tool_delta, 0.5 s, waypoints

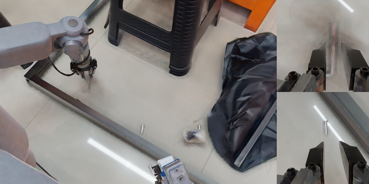R 68 834 144, -18 90 40, 91 -1 41, 20. L -192 933 526, -1 100 6, 99 0 14, 17. Camera 951, 0 89 45, 100 0 0

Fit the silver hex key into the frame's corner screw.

R492494539501500499499 L504500509501500500497
